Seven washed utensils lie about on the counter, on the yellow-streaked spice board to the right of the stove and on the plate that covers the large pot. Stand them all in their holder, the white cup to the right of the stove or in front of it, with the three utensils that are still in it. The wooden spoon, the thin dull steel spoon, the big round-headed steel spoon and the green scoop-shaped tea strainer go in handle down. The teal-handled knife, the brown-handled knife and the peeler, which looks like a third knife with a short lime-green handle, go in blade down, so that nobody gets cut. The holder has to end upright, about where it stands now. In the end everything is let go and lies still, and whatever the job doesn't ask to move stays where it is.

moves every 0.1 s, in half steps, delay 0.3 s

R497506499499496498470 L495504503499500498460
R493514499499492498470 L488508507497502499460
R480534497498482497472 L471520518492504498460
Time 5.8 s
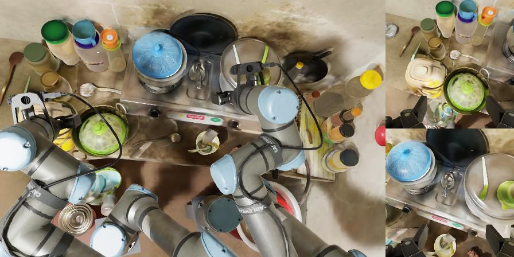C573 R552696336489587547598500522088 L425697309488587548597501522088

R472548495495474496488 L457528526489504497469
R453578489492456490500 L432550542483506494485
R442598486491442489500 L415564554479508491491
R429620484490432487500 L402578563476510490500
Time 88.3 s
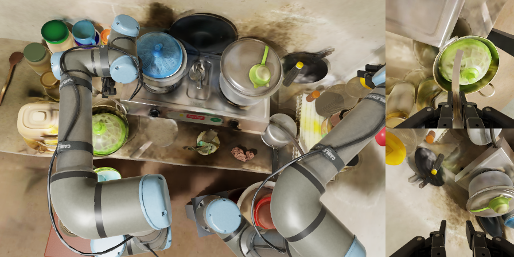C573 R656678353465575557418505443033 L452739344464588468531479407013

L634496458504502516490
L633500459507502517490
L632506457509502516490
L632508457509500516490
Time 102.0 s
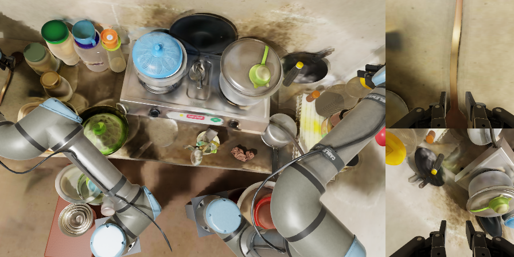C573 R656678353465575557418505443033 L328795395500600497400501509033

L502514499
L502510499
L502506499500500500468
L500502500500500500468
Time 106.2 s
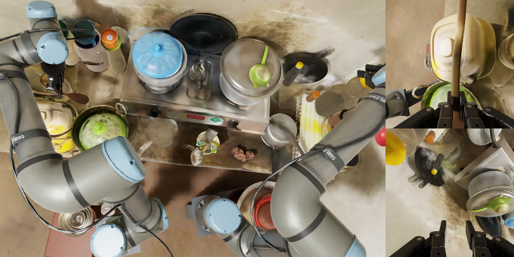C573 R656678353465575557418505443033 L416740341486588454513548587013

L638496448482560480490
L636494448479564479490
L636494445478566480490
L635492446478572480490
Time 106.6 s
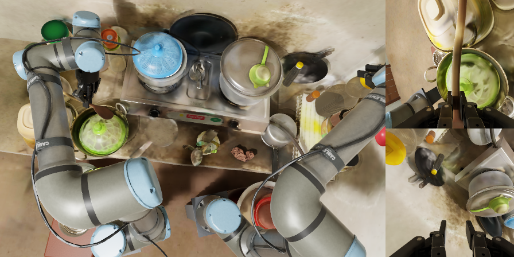C573 R656678353465575557418505443033 L441740332480584450549553570013

L634492444478576480490
L628488450477580479490
L623488454476582481490
L618484465476582481490
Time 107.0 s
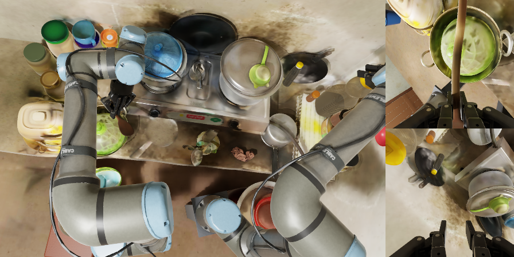C573 R656678353465575557418505443033 L463739324469581450576553538013

L615484468477584483490
L612480475477584483490
L611478477477584488490
L612474484478584489490
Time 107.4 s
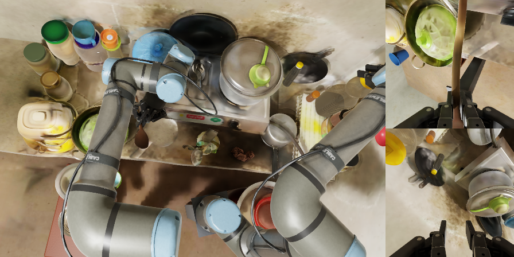C573 R656678353465575557418505443033 L485737316454578458589544486013

L614474487476584490490
L618472490476584490490
L620470490477584492490
L617470488479578496490
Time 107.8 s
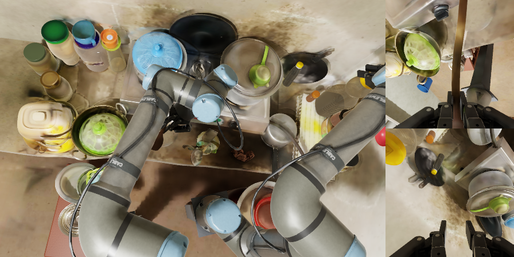C573 R656678353465575557418505443033 L505732313442577475570532437013

L611470489483572498490
L586476491486554499490
L564482492490542499490
L538490495494524501490
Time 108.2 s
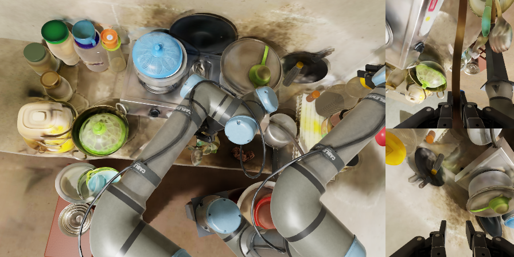C573 R656678353465575557418505443033 L526727311437577495531519407013

L528492496498516501490
L512496500498506501490
L504498500
hold
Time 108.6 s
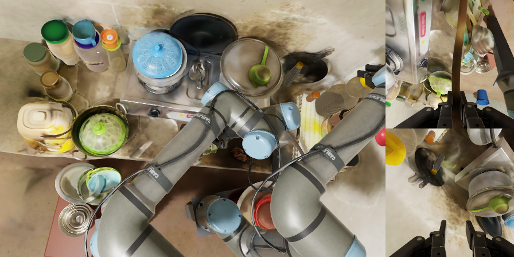C573 R656678353465575557418505443033 L535725310436577504512515402013

hold
hold
L499502503500502504490
L497506504499502510490
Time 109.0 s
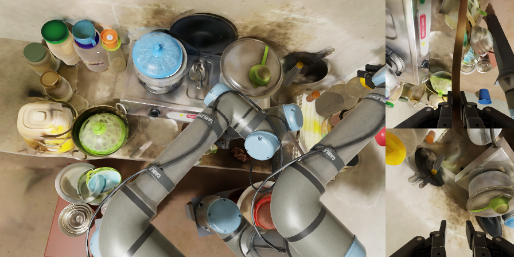C573 R656678353465575557418505443033 L535724310436577504511514402013

L494512510497506524490
L492514514496508534490
L491510521496514550490
L490504524495520560490
L489498534495528569490
L487496539496532571490
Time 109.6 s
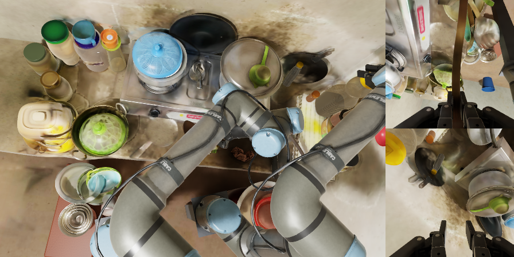C573 R656678353465575557418505443033 L534726312422563506503513401013

L493518536499528551490
L501542527500520532490
L504554511500510512490
L506550503499504507490
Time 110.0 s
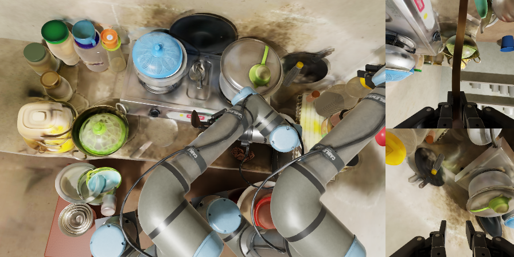C573 R656678353465575557418505443033 L532727318406526521481507402013

L505540497
L506536499
L505528497
L503524498
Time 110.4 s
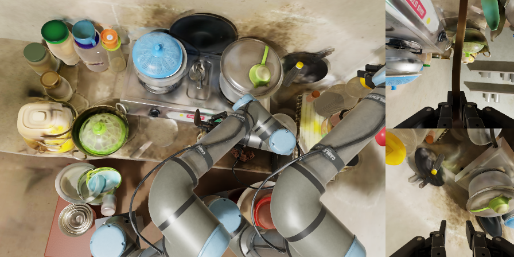C573 R656678353465575557418505443033 L532735320405521524476506403013

L503516496
L502512499
L502506499
hold
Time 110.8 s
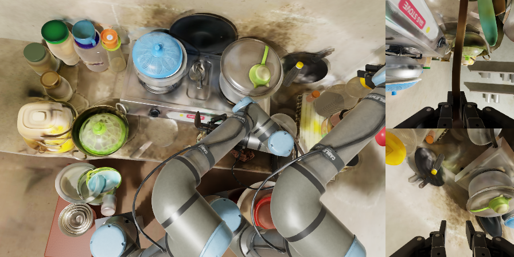C573 R656678353465575557418505443033 L533740320405521524476506403013

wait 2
L500504500
L502504499
L502506499
L502506499
L500506500
